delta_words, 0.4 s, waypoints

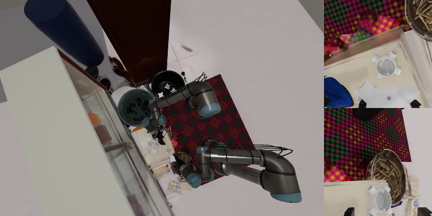R 8 1121 -71, 49 70 -53, 15 -66 -73, 76. L 97 1040 -210, -32 92 23, -1 24 -97, 52. Camera 1459, -1 98 22, 100 1 0

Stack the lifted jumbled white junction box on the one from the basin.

R left 53 up 30 away 90 tipnear 32 cw 1 tipright 21 close 1 L left 57 up 10 away 131 tipaway 14 cw 19 tipleft 31 close 40
